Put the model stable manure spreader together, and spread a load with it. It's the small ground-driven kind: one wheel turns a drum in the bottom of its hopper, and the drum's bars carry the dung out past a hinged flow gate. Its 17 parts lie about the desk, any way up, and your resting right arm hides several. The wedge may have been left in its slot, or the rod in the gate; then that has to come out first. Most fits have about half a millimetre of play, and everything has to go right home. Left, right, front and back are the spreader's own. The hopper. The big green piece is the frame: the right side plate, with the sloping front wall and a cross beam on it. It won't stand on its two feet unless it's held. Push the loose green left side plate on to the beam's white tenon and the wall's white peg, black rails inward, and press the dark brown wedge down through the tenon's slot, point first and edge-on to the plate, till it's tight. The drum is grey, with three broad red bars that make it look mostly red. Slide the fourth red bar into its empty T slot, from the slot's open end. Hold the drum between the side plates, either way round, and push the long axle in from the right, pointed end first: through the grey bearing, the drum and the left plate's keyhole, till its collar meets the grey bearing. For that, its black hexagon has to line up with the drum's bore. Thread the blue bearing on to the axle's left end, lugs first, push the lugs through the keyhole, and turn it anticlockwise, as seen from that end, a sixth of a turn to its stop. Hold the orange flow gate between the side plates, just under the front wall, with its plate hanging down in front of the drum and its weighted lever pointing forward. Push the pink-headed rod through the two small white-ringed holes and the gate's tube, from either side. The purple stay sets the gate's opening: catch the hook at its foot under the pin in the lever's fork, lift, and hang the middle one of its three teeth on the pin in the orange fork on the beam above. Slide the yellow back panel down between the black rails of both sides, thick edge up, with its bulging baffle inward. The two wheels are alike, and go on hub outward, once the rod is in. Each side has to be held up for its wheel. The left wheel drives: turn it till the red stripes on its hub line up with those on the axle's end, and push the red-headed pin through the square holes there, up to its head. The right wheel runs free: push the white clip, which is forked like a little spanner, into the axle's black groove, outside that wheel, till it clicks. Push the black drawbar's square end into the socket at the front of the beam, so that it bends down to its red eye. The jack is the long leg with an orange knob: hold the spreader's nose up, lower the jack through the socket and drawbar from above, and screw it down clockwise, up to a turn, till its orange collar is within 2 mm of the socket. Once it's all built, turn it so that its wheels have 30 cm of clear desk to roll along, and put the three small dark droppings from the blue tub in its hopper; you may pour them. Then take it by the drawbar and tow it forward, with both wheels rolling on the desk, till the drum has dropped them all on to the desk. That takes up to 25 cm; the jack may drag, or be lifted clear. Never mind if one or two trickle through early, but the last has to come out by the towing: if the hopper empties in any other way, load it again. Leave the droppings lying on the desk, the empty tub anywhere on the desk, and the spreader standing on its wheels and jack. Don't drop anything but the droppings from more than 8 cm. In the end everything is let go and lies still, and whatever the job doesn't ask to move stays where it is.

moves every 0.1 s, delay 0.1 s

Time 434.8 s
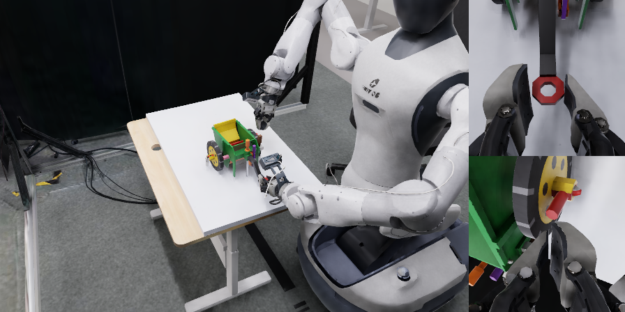C539 R527713551469591472582541541001e588606615 L528724493455537582588500548028e612664400

R498505523511489510507
R499506522510489509500
R499506522510490509500
R499506523511490509500
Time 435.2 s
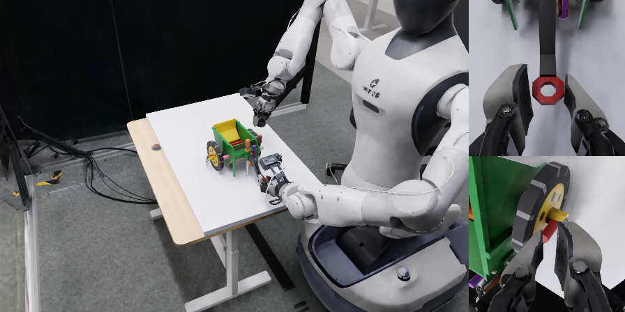C539 R525714559459589479567545560009e589602614 L528724493455537582588500548028e612664400

R499507523511489509500
R498508522511489510500
R497509523511490510500
R497509523511490509500
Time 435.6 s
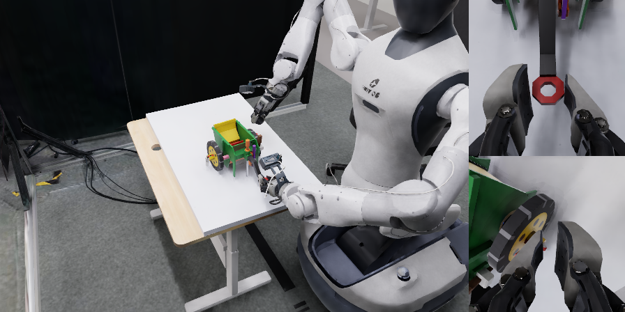C539 R523717568448584485548543577010e588599612 L528724493455537582588500548028e612664400

R495509523511490509500
R495510522511490510500
R495511521510490510500
R496512521510490509500
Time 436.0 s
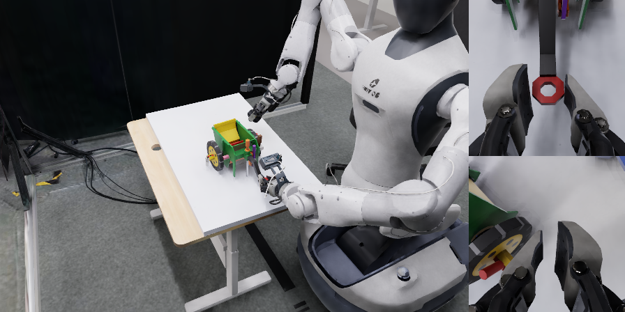C539 R520719576437577489528535589010e584600611 L528724493455537582588500548028e612664400

R494512522511490509500
R494512521511489509500
R494512521511489509506
R494513521511490510506
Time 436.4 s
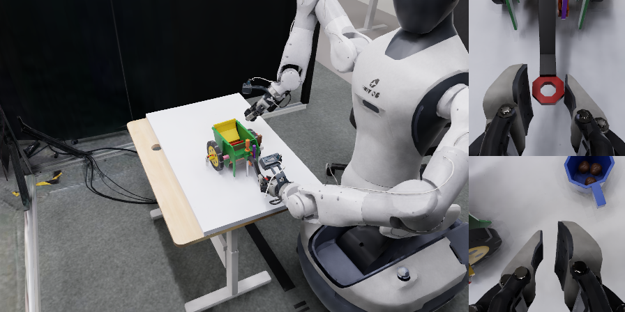C539 R517723584428569489507523597011e580605612 L528724493455537582588500548028e612664400

R495512520510491509508
R497511517508492507505
R496508514507494506500
R499505509504497503500
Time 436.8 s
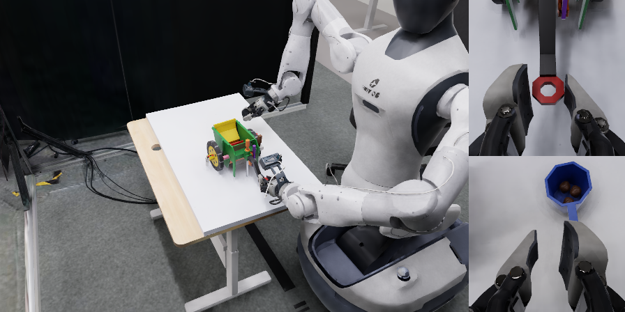C539 R514727591421561487492510599019e577611613 L528724493455537582588500548028e612664400

R499504507503497502500
R498504507503496503500
R498504507503497503500
R499504507503497503500
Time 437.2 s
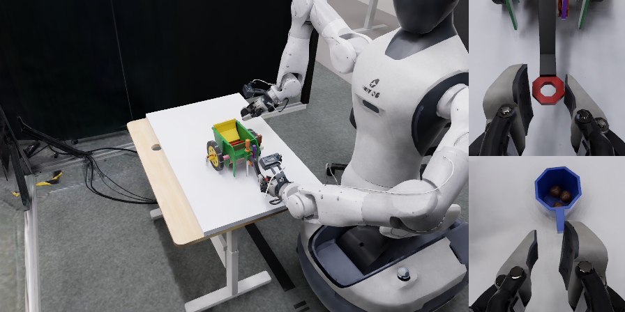C539 R513728593419558486486505599019e576613614 L528724493455537581588500548028e612664400

R499504506503497503500
R499505507503497503500
R499503505503498502500
R500502503
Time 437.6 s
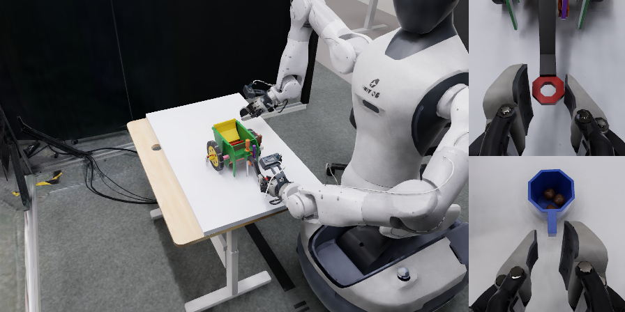C539 R512729596418555485482500598019e576616614 L528724493455537581588500548028e612664400

hold
hold
hold
R498507499
R495512499
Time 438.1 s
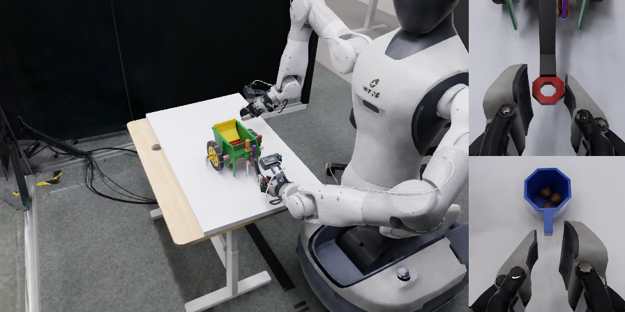C539 R512730596418555485482499598019e576617614 L528724493455537581588500548028e612664400

R494512499
R495509499
R497506499
R496505499
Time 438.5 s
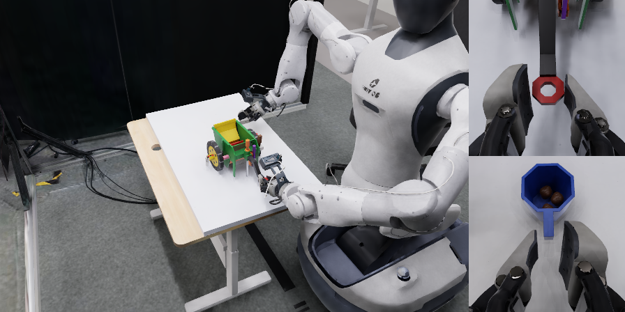C539 R510734596418555485482499598019e575621615 L528724493455537581588500548028e612664400

R495504499
R494504499
R494504499
R495502499
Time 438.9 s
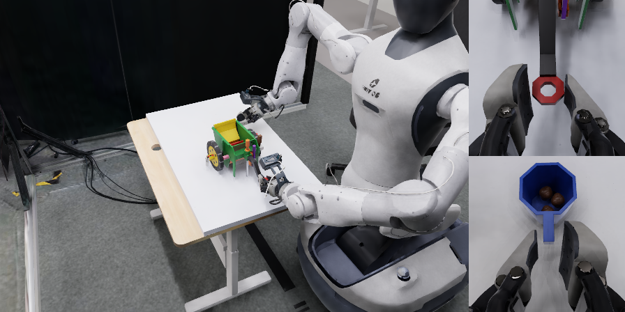C539 R508736595418555485482499598019e575623616 L528724493455537581588500548028e612664400

R497500499500500500481
R498499499500500500481
R498499499499500500492
R499499499499500500492
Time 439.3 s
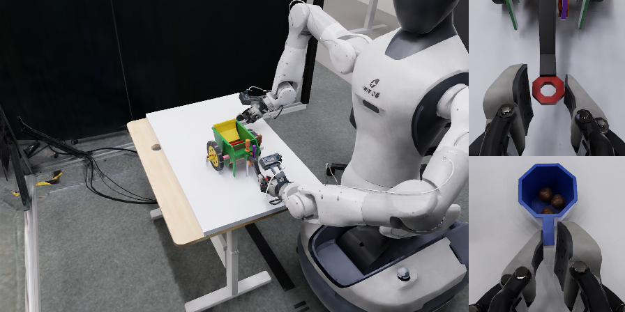C539 R508737595418555485481499598009e575624616 L528724493455537581588500548028e612664400

R499499500500500501492
hold
hold
hold
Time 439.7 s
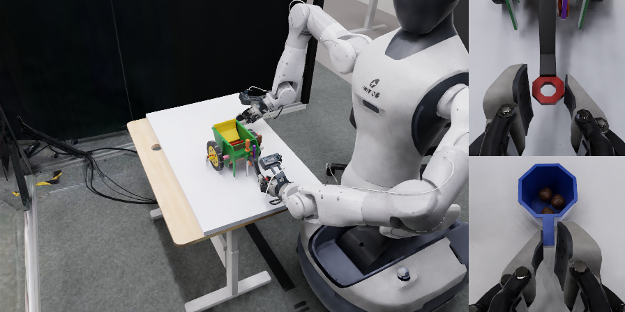C539 R507737595418555485481499598009e575623616 L528724493455537581588500548028e612664400

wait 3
R500485500
R500470500
R498470500
R499471498499500499492
R500468496
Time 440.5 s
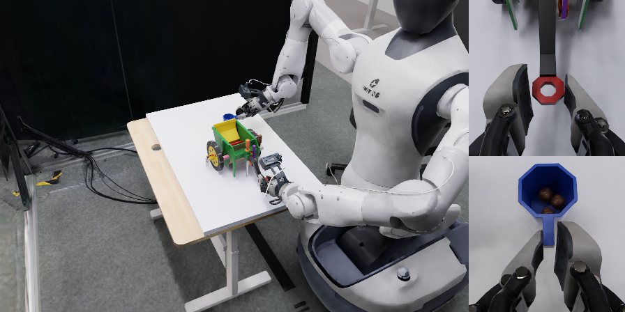C539 R507727595418555485482499598009e576614614 L528724493455537581588500548028e612664400

R499471497500501499492
R498472493498502498492
R496468489496503497492
R495470489497503498492
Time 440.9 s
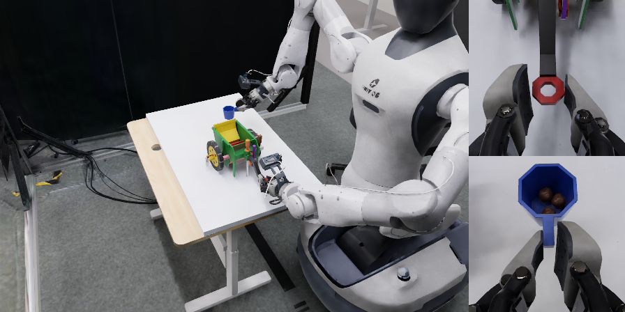C539 R507715594419557486484502599009e579603610 L528724493455537581588500548028e612664400

R495470487496503497492 L496500507
R495468485495503496492 L493500514
R493469486497503498492 L493500514
R495471484496503497492 L492501513
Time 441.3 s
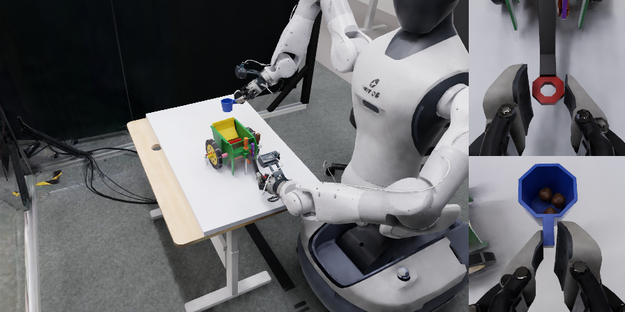C539 R505704589421560488490508599009e584592605 L527724496455537582588500548028e610664402

R496469481495504496492 L491501514
R495472484496503497492 L492500513
R497476478495504496492 L492500513
R498478472493506494492e518492497 L491500515
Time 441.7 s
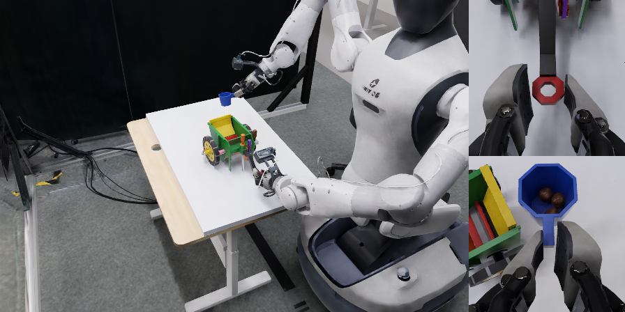C539 R504693584424565489498515599009e591584601 L524724502455537582588500548028e607665407

R498481474494504496492e515495499 L492500512
R499486471494505496492 L492500513
R503492466493507493492 L490500515
R502493469494503495492 L492500512
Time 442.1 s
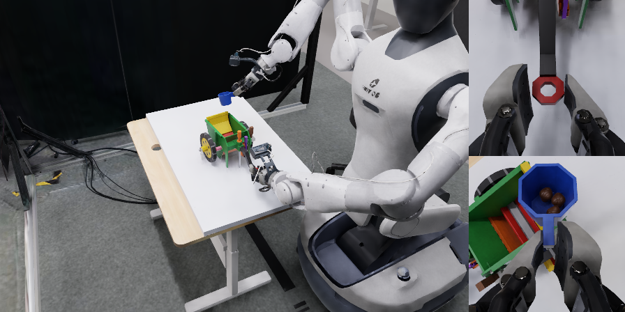C539 R504688574429570491510524597009e595582600 L520724508455537582588500548028e604666412

R502496470494503496492 L493500511
R503500471494505495492 L492500512
R504500469494504495492 L492500513
R502500482497502497492e495508507 L496500507
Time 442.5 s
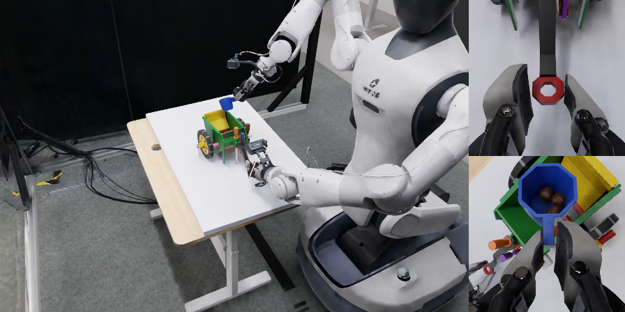C539 R505687562434574489520531593009e594584601 L517724513455537582588500548028e602666418

R502500485498501498492e496508507 L499500502
R502500484497502498492
R502499483496502498492
R502500487497501498492
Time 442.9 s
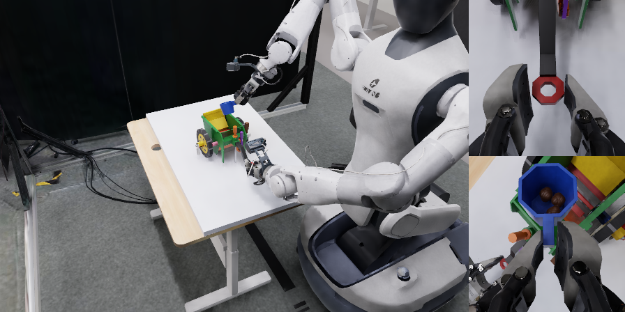C539 R505687557436576489525534591009e591587604 L517724514455537582588500548028e601667419

R501500490498501498492
R501501491
R501500491499501499492
R502501492498501498492
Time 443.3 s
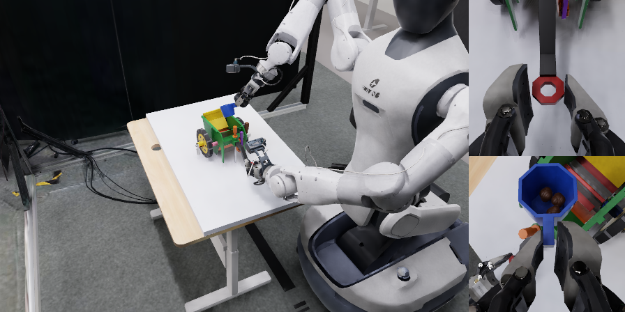C539 R506687553437577488527536589009e590589604 L517724514455537582588500548028e601667419

R502501491
R501501494499501499492
R501500497
hold
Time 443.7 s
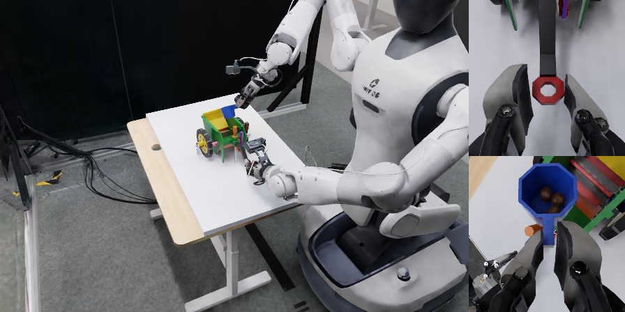C539 R506687551438578488529537588009e588590605 L517724514455537582588500548028e601667419

hold
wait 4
R498501500493501496492
R497503501486502492492
R494503506484504491492
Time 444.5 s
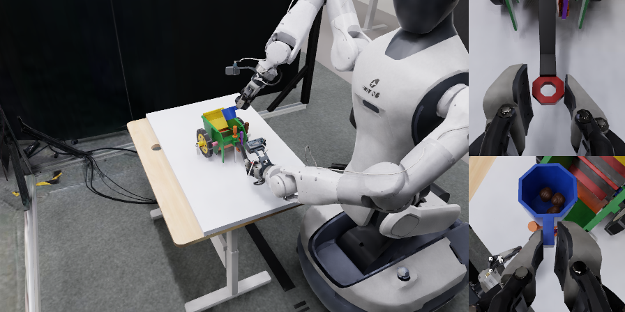C539 R506688550442580482531542585009e589590606 L517724514455537582588500548028e601667419

R495503506485504491492
R495503506485504491492
R495503505484505491492
R494503506484505491492
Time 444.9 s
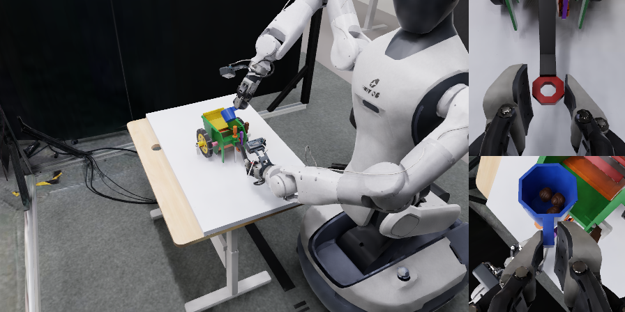C539 R505689551452581466541555572009e591594609 L517724514455537582588500548028e601667419

R494504506484504491492
R494504507484505492492
R495504507484505493492
R495504507484505493492
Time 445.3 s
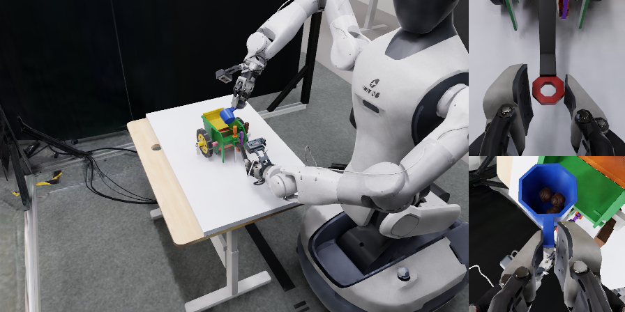C539 R504690552459576450552565555009e590599612 L517724514455537582588500548028e601667419

R495505508483506492492
R495505508483506492492
R495505508484505492492
R495505508484505493492
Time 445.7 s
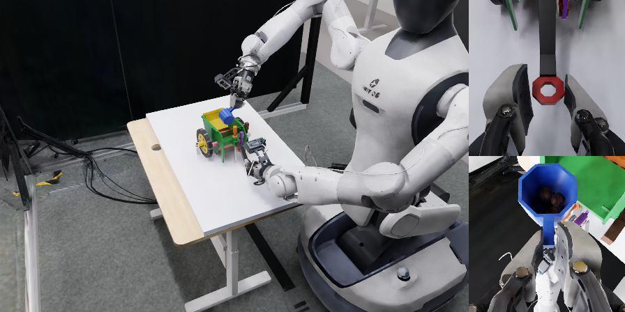C539 R502691554463566435563570534009e588605615 L517724514455537582588500548028e601667419

R495505508484506493492
R497505508483506494492
R497504508483506495492
R498505509483506495492
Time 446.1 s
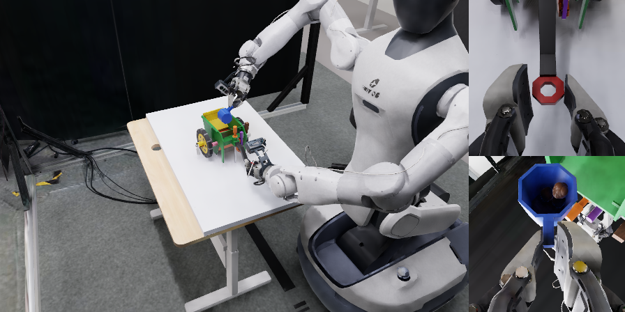C539 R500691557462551423571570511009e586612617 L517724514455537582588500548028e601667419

R498505509483506495492
R499505506491503497492
R499504505492503497492
R498501505487504496492
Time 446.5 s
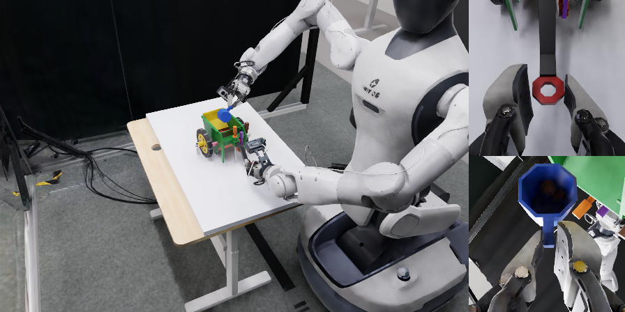C539 R499692559459537417575566493009e584618618 L517724514455537582588500548028e601667419

R500504505490503496492
R499505506490503497492
R498502506486505496492
R500505505490504496492
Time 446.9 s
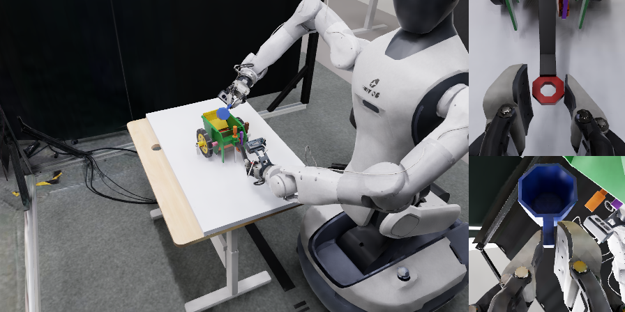C539 R499692561456524413577560478009e583622619 L517724514455537582588500548028e601667419

R501504502497501499492
hold
hold
hold
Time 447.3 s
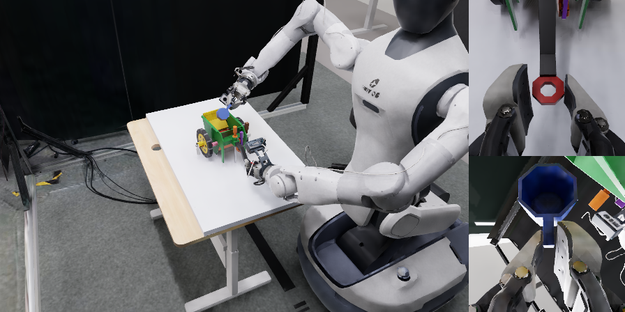C539 R499693562455520413577558473009e582624619 L517724514455537582588500548028e601667419

hold
hold
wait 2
R501499497507498502492
R502497495514495504492
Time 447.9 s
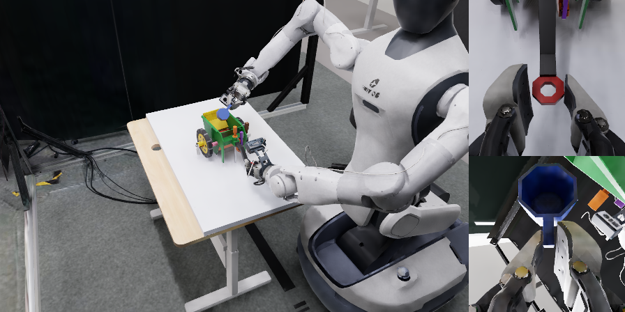C539 R499693562455522413577558475009e582623619 L517724514455537582588500548028e601667419

R501491493517494505492
R501491493517495505492
R501491492516495505492
R502493492517494505492
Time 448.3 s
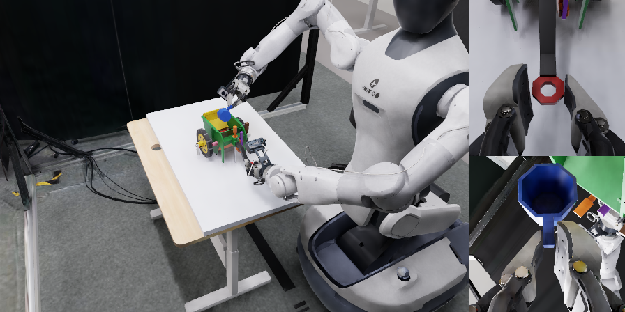C539 R500692560460540418575566496009e585616618 L517724514455537582588500548028e601667419

R502493493517494506492
R502492494517494506492
R501493497516494506492
R500492499516494508492
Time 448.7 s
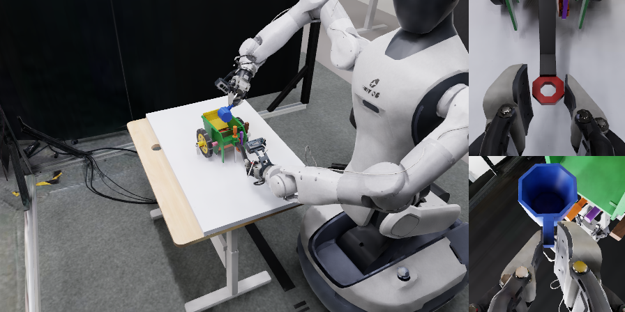C539 R500690558463556426569570519009e587609616 L517724514455537582588500548028e601667419

R499493502516494509492
R499493503515494509492
R499493505515494509492
R499493506515493510492
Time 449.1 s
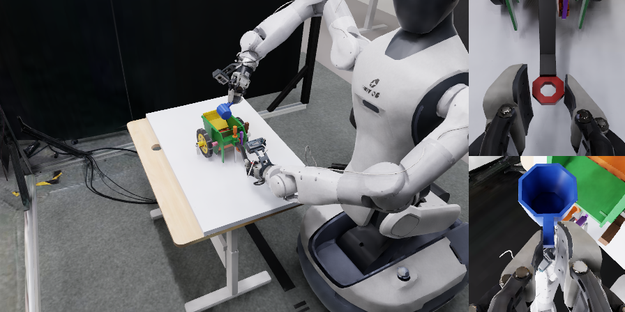C539 R500688559461567437557571541009e590603614 L517724514455537582588500548028e601667419

R498493506515493510492
R498494506514494510492
R498494506514493510492
R498495507514492510492
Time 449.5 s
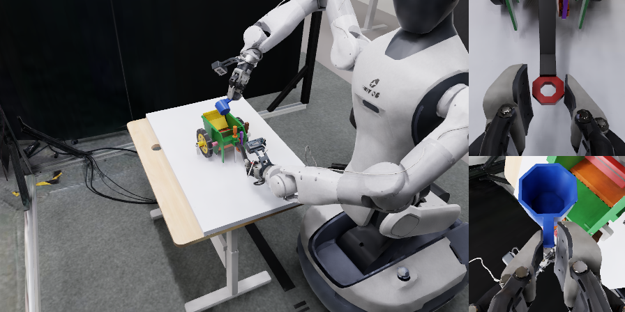C539 R499685562456574449542567561009e592598612 L517724514455537582588500548028e601667419

R496495508513492511492
R496497509512492512492
R496499510511491512492
R497501512510491511492
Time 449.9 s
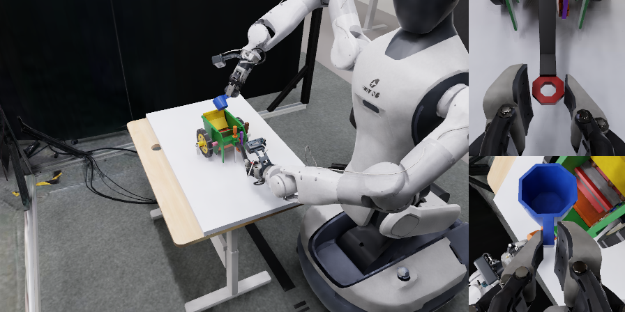C539 R498684565449574457522560577009e594594610 L517724514455537582588500548028e601667419

R496502514510490511492
R496502515509490511492
R494503516509490512492
R494503516509490512492
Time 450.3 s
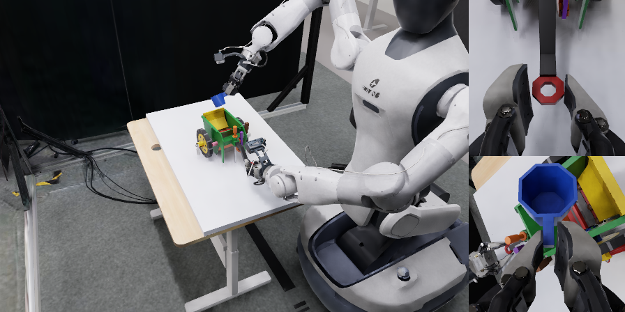C539 R496684570444571458499550587009e594593609 L517724514455537582588500548028e601667419

R495503515508490511492e501506504
R495503515508490511492e501507505
R493502514508490512492
R493502514508490512492
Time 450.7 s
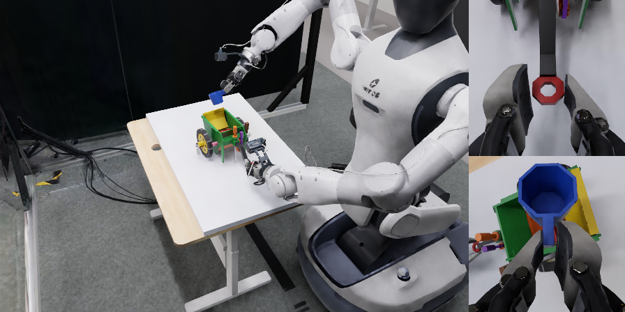C539 R494685576439567458477536590009e594595611 L517724514455537582588500548028e601667419

R494502514508489512492
R494502515508489512492
R494501514507491511492
R495501512506493509492
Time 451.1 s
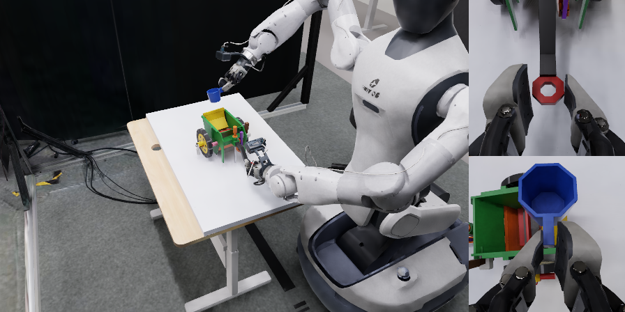C539 R491686582435561455457519588009e594597612 L517724514455537582588500548028e601667419

R496501509505494508492
R497500505502497504492
R498500504502497503492
R497500505503496505492
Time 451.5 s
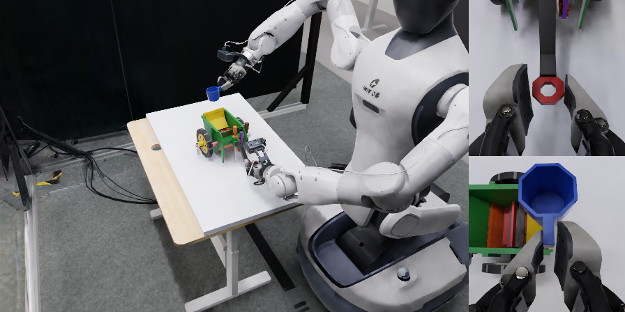C539 R490687585433558453448509585009e593599613 L517724514455537582588500548028e601667419

R497500506503496506492
R497500507504495506492
R497500505503496504492
R498500503
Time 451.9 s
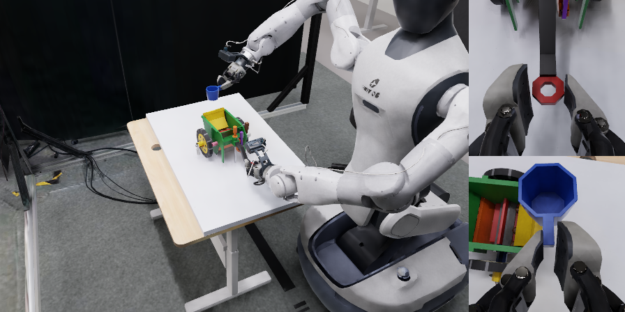C539 R489687587432556452442500581009e593601614 L517724514455537582588500548028e601667419

hold
hold
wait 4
R494504513500499501492
R489508526500497501492
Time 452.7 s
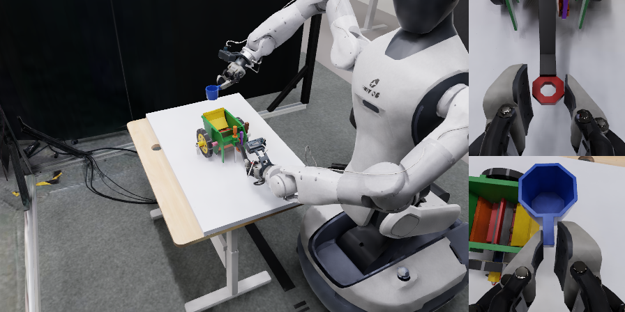C539 R489687588432555451441499581009e592602615 L517724514455537582588500548028e601667419

R487510532500498500492
R487514531500498500492
R488518531501497500492
R489518529501498500492
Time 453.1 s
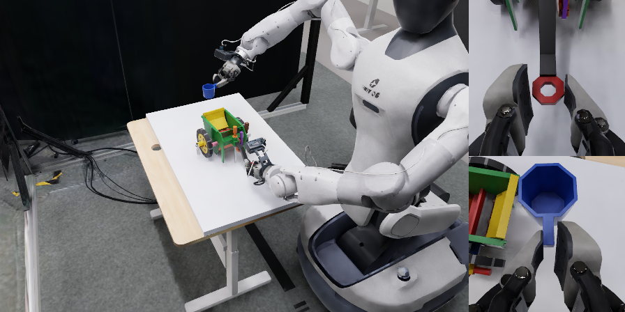C539 R484692599435554447437499577009e587610617 L517724514455537582588500548028e601667419

R491523522500498500492
R493530516
R495531512500498500492
R497532508
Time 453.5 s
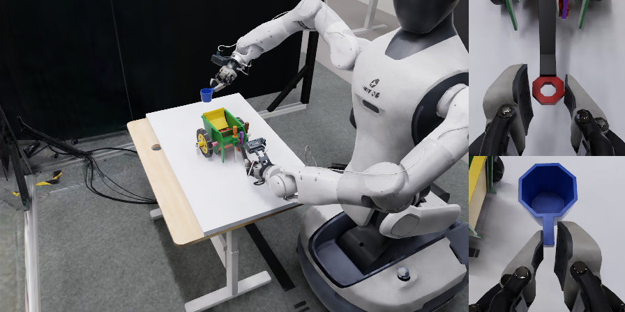C539 R481702607437554445434499575009e582622618 L517724514455537582588500548028e601667419

R498535505500499500492
R500535502
R500535502500499500492
R500535503
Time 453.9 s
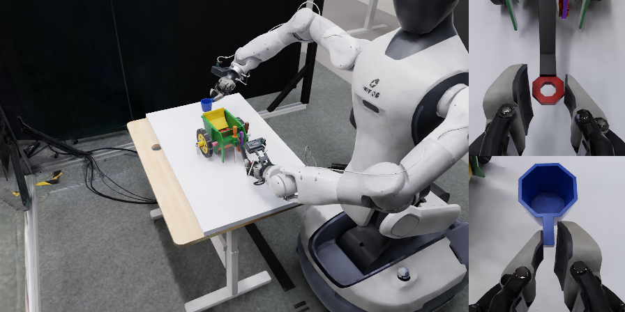C539 R481715608438554443432499573009e577634618 L517724514455537582588500548028e601667419

R500533503500499499492
R500527503
R498520502
R498515501
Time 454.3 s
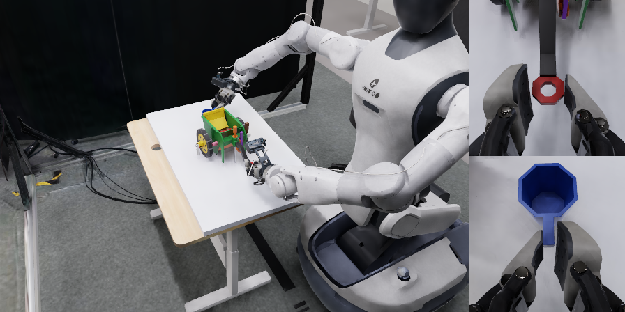C539 R481728609439555442431500572009e574645616 L517724514455537582588500548028e601667419

R499512500
R498509501
R498507501
R498506500
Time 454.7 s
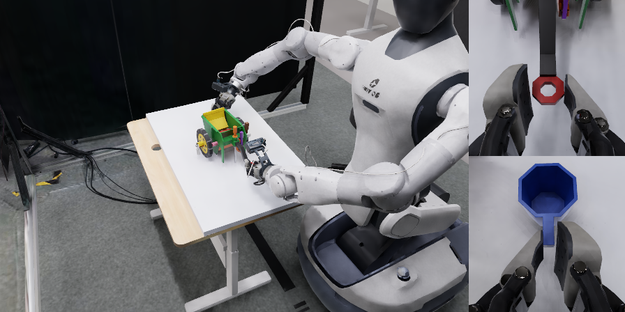C539 R481733609439555442431500572009e573650614 L517724514455537582588500548028e601667419

R499505500
R499505500
R499506500
R499504500
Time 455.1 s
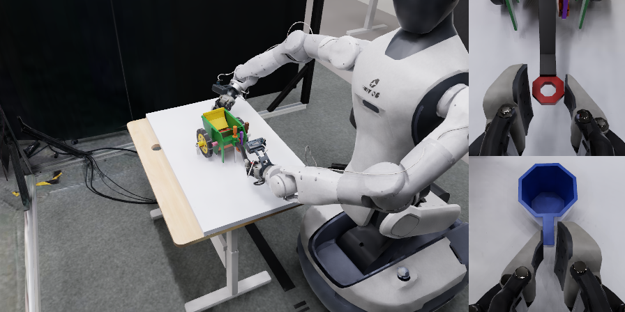C539 R481736609439555442431499572009e572653613 L517724514455537582588500548028e601667419

R499501500500500501516
R499500500501500500516
R500500500500500500513
R499499501
